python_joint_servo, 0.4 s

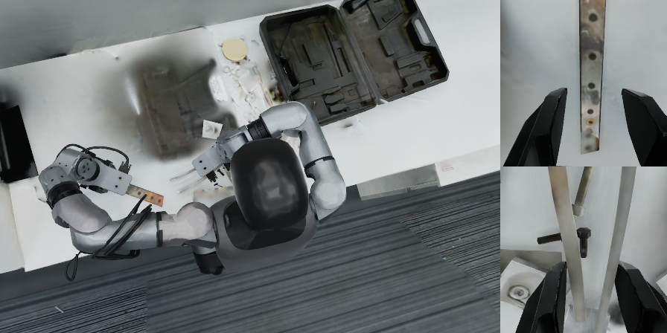R joints -99 -12 88 -8 58 71 21, 177 30 26, -3 6 -100, 94 34 -1, 32. L joints -96 103 -116 23 -9 -57 -59, 163 325 82, -13 -18 -98, -84 54 1, 42. Camera 0 133 1023, 14 -17 -97, -20 -97 14
right.servo_j([-1.726, -0.216, 1.544, -0.137, 1.013, 1.241, 0.363])
right.gripper.move(0.032)
left.servo_j([-1.668, 1.796, -2.029, 0.403, -0.153, -1.000, -1.037])
left.gripper.move(0.042)

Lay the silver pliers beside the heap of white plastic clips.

right.servo_j([-1.828, -0.330, 1.570, -0.027, 0.949, 1.123, 0.557])
right.gripper.move(0.000)
